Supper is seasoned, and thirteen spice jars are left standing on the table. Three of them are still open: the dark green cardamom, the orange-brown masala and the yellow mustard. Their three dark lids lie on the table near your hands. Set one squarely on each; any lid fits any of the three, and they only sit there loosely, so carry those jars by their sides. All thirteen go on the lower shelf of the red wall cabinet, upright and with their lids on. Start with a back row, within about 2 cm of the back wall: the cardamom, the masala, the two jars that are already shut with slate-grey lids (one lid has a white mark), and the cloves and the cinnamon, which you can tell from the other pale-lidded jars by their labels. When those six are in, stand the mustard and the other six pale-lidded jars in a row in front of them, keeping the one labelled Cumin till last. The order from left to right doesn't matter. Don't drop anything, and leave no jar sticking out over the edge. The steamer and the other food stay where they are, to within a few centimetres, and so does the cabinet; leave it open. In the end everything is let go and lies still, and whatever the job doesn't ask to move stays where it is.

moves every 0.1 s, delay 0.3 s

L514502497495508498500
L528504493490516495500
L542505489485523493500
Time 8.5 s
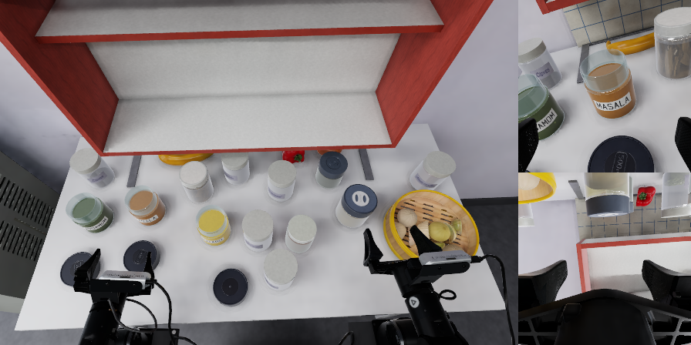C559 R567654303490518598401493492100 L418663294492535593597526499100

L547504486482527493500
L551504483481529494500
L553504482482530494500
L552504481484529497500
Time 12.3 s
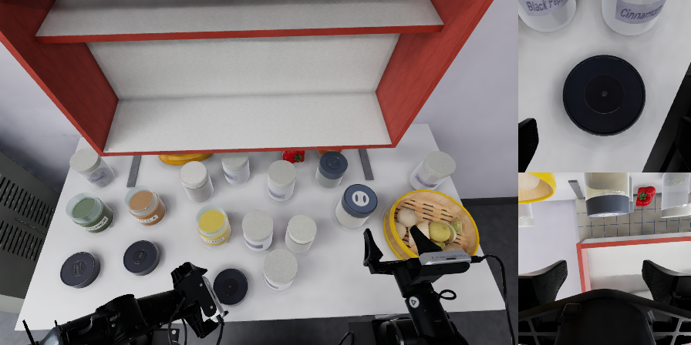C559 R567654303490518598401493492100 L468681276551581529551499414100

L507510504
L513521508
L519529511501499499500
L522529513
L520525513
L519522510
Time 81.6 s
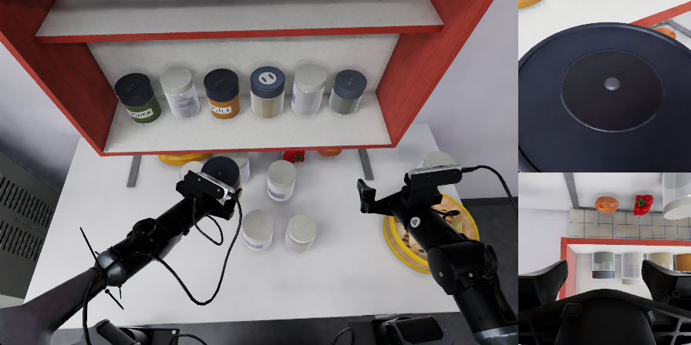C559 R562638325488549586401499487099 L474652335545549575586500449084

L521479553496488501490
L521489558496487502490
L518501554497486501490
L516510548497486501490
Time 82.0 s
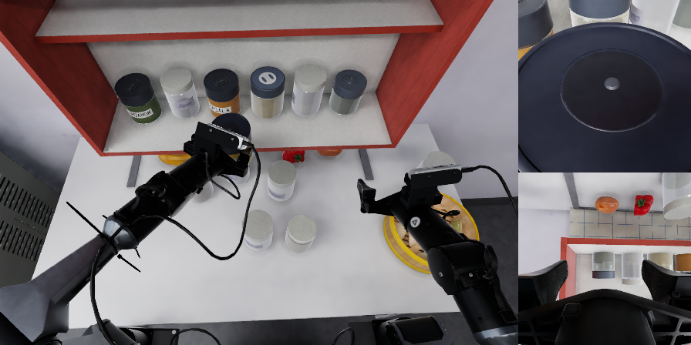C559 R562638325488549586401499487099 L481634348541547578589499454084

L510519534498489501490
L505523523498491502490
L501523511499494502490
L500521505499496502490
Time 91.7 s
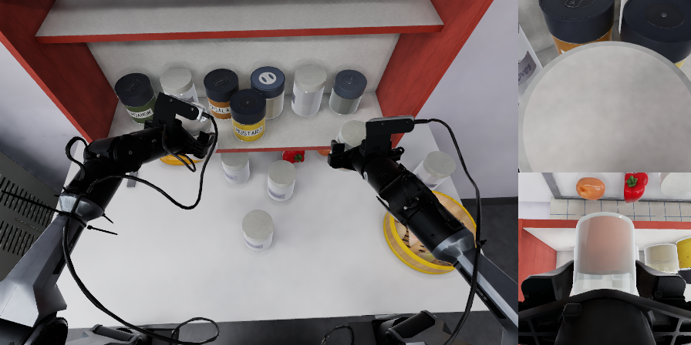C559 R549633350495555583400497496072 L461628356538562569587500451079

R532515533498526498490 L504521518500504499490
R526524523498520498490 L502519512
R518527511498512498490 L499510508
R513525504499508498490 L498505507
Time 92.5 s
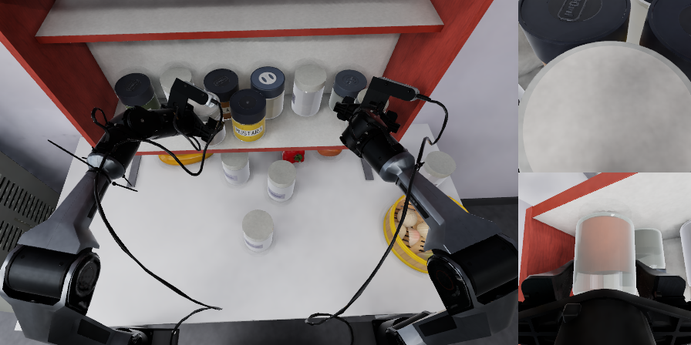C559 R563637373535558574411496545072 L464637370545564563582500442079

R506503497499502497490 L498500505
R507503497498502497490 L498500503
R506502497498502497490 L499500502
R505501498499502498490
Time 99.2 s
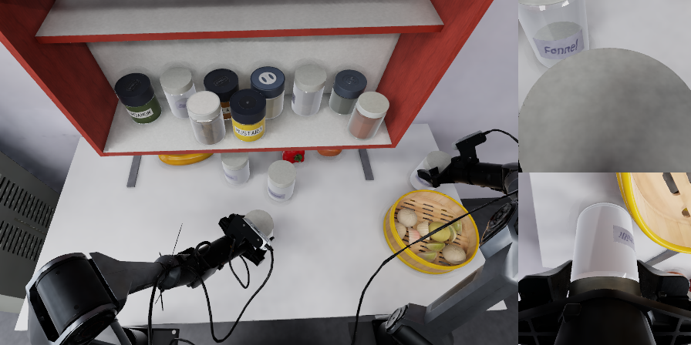C559 R620684359474577558409499460077 L495685316560558555568499427078

R495469500 L502468508503499497490
R498474502 L504474508503499496490
R499480503503500499490 L505481507503499496490
R500483503 L506483507503499496490
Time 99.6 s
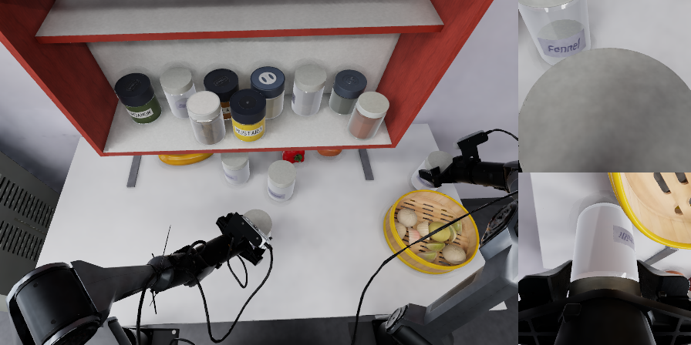C559 R620681358474578557408498461078 L494682315558561554568499427078

R500483503 L506483507504500496490
R500483502 L506483507504500496490
R500485502 L505485506503500497490
R500490502 L504490504502500498490
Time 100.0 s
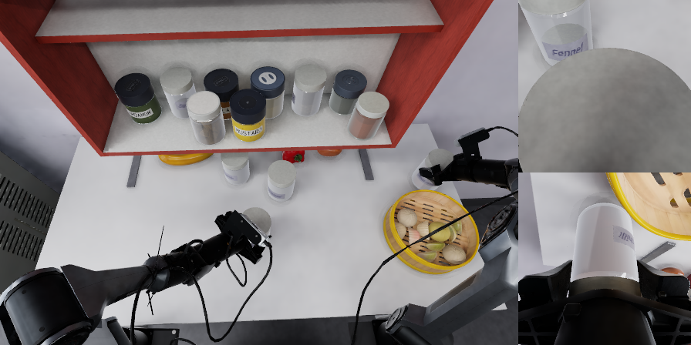C559 R619679358474578557408498461078 L494680315558561554569499427078

R500496501 L502495502
hold
hold
hold
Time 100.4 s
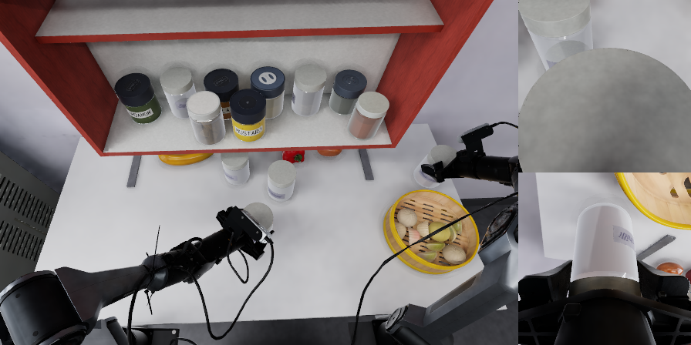C559 R619676359475577558408500460078 L495676317560558556569499428078

R488485500 L486489508500496500490
R475471499500502501490 L471477516500492500490
R459456493500504501490 L455463525500486500490
R447449486499505501490 L446456529500482500490
R441451476499506501490 L442452531500479500490
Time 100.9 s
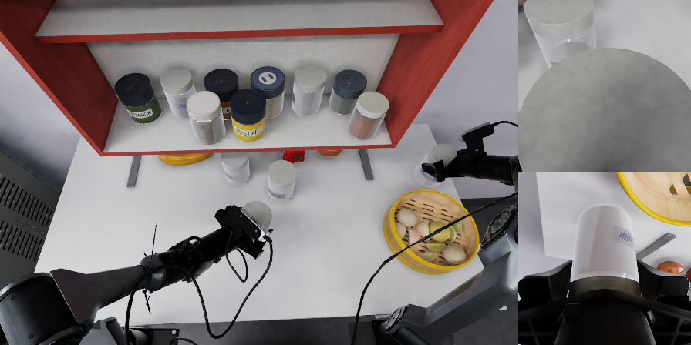C559 R618673359476577559408500461078 L493674318558557557570499429078

R440456469499506501490 L440452531499478500490
R438462469498505501490 L439452530499477500490
R437465471498504501490 L439453530498476500490
R434468481499502501490 L439453531498474499490
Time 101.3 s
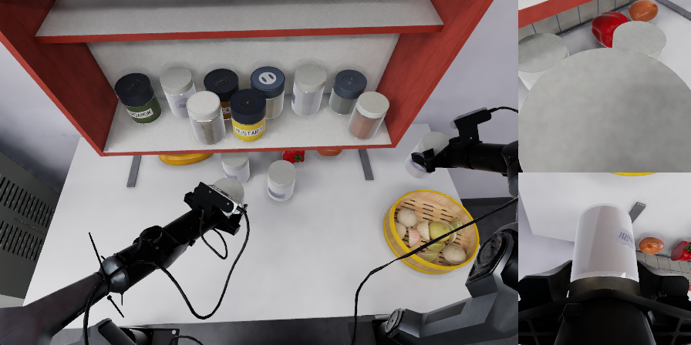C559 R601655354478576561406500465078 L475659328546556569583500445078

R432469490499500501490 L438454532499474500490
R431471501500498501490 L437457536499473500490
R431470509500497500490 L436461540499473500490
R432470522502496499490 L437471546499473500490
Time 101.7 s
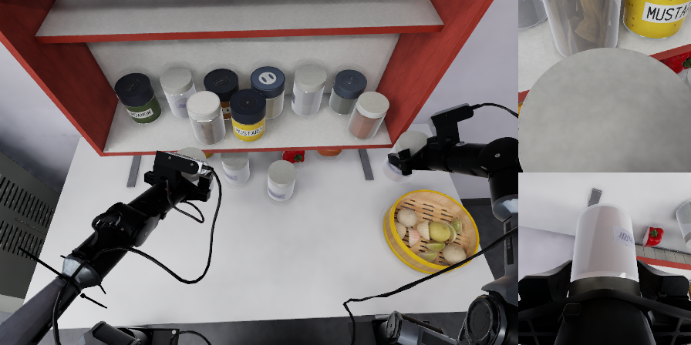C559 R578641345478577560406499466078 L455643338525557579595499470078

R433471531502496499490 L437480550498473500490
R435477541502496499490 L442491550498475500490
R436482547501497500490 L446498547498477500490
R439487549502498499490 L458508537499482500490
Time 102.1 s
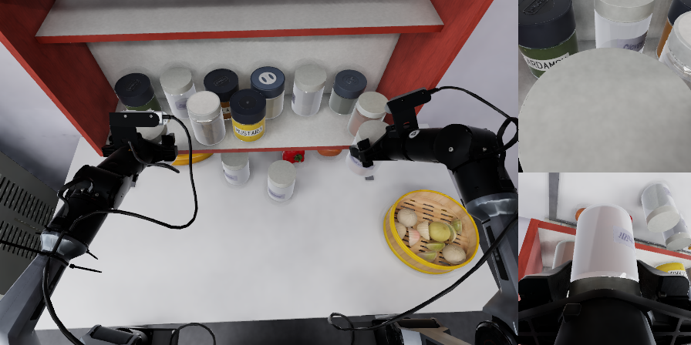C559 R553631345473577557408498460078 L434628351500555583600499500078

R441491550502499499490 L468515529499486500490
R449500546 L479520520499491500490
R457508543503500499490 L486522514500494500490
R471518535 L493522509500497500490
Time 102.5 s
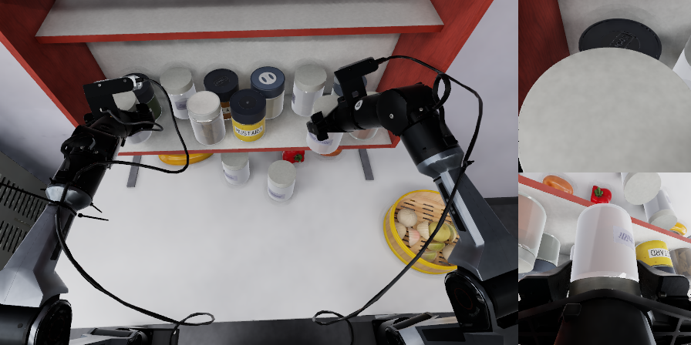C559 R530625358470578555411497455078 L417627365480556580597499524078

R481524529503500499490 L498523506
R491523521504501499490 L500518504
R496518517505501500490 L500513503
R500510513505501500490 L501507502
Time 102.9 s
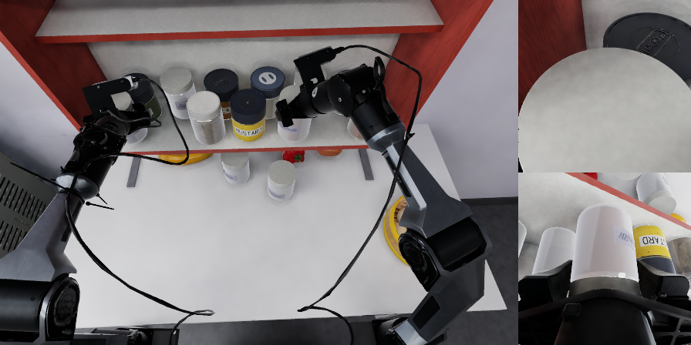C559 R515629368469579553411497454078 L412633369474556578595499532078

R501503511505500500490 L501506502
R500497510505500500490 L500506501
R500497509505500500490 L500506501
R500498509505500500490 L500505501
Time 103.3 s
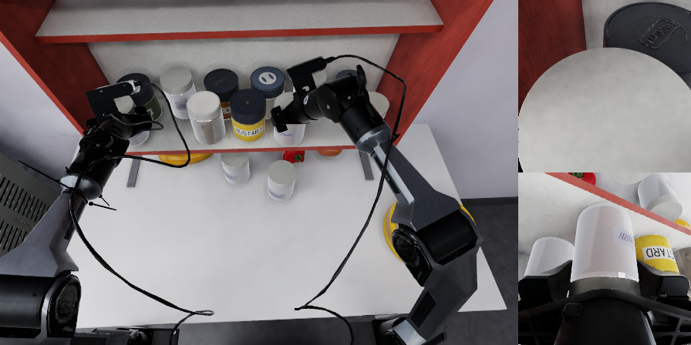C559 R513636370470580552411497454078 L412635369474556579595499532078

R500498509505500500490 L500504501
R501498507504500500490 L500502500
R501498505
R501498503
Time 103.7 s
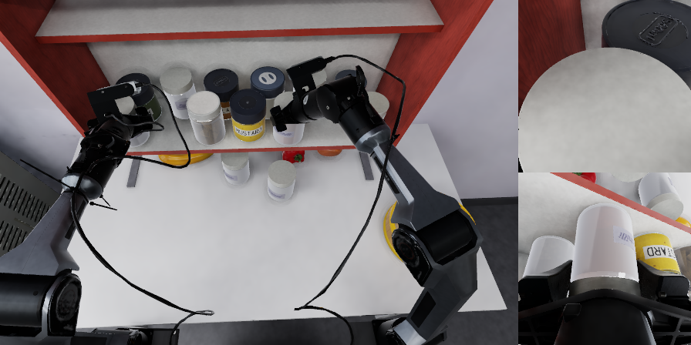C559 R513636371470579554411497454078 L412637370474557578595499532078

hold
hold
hold
R500499500500500500514 L500500500500500500514
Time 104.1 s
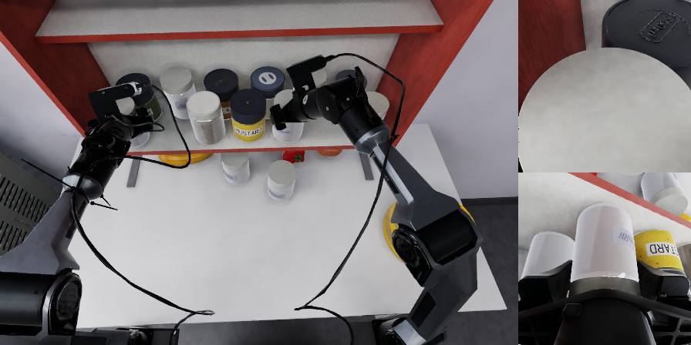C559 R513636372469577556411498454078 L412637370474557578595499532078

R500499500500500500510 L500500500500500500510
R500500500500500500508 L500500500500500500508
R501505498
R502510497497500498500 L499502499
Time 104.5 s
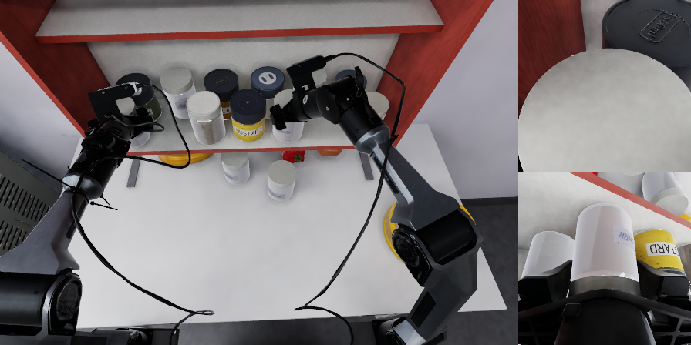C559 R513635372469577556411498454083 L412637370475556579595499531083

R501510498497500498500 L499502499
R505501491497500498500 L501496489
R507492483497500499500 L504490479
R509486480 L509486467
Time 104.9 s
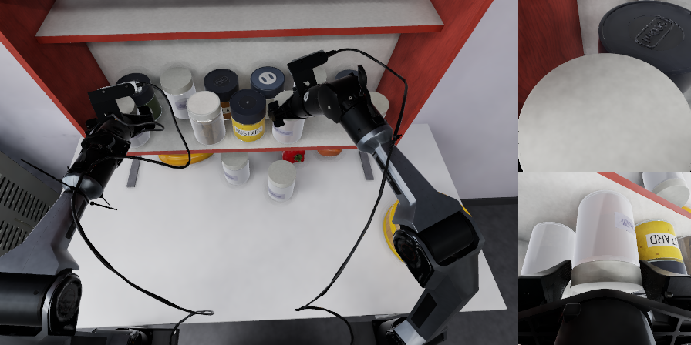C559 R513633373468575558411498454087 L413636370475556579595499531087

R509481480 L513487461497501500500
R508486479 L520495452495507500500
R508492478499499501500 L525502445494512499500
R508502475 L533515439494519500512
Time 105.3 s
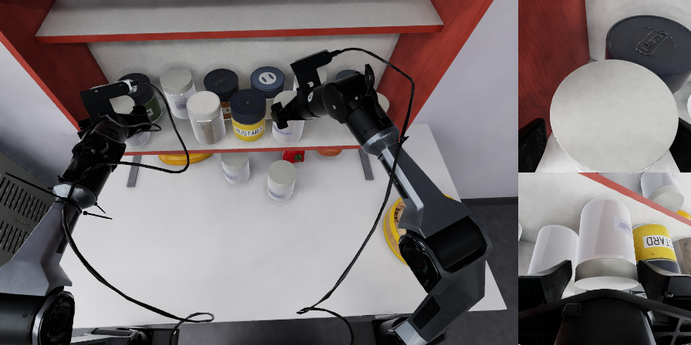C559 R515630369469576557411499454087 L413630364474554580595499532087

R507508474499498503500 L538524436494524500512
R505517472501497505500 L541531438496527501507
R504523471503497507500 L543532443499528501500
R503529471504498508500 L539528452501525500500
